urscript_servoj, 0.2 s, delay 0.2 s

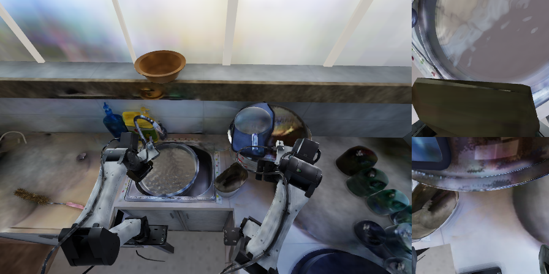R joints -32 59 88 -93 -11 -19, 167 -294 310, 47 -6 -88, -17 -99 -2, 98. L joints 2 66 62 -65 0 44, 249 240 186, 36 1 -93, -62 -74 -25, 59. Camera -122 -49 887, 62 1 -79, 2 -100 0
servoj([-0.5545, 1.0378, 1.5441, -1.6232, -0.1947, -0.3311]) # right
rq_move(0) # right
servoj([0.0388, 1.1552, 1.0908, -1.1393, -0.0021, 0.7731]) # left
rq_move(101) # left

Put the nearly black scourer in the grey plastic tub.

servoj([-0.7284, 0.9691, 1.4819, -1.6341, -0.1945, -0.3796]) # right
servoj([-0.2265, 1.1018, 1.0438, -1.0902, -0.0793, 0.4881]) # left
rq_move(118) # left
